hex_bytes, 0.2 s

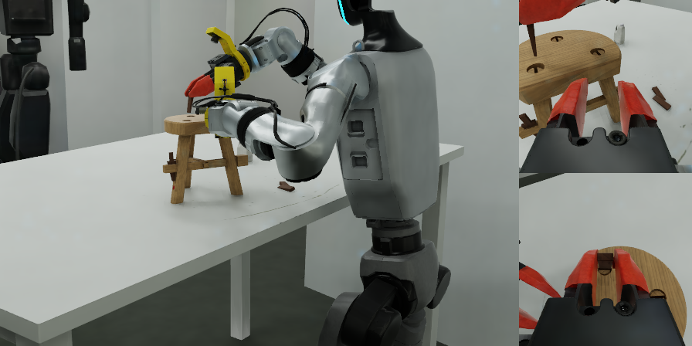R -124 147 1292, -76 44 -48, -50 7 86, 12. L -63 192 1249, -7 18 98, 100 0 7, 25. Camera 352, 0 23 97, 100 -1 0

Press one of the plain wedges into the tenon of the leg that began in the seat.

7DD7F383E7E07F281AFFF800800800800800800B5B
